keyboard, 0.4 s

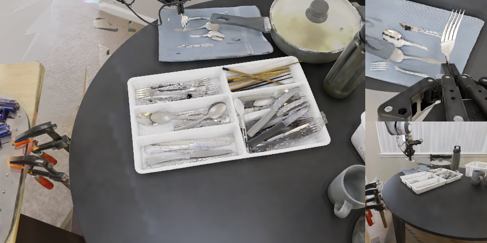R -18 612 662, 6 99 10, -96 9 -28, 5. Camera 766, -2 89 45, 100 2 0

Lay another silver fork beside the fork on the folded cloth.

> d13 f19 w57 q36 l6 x5
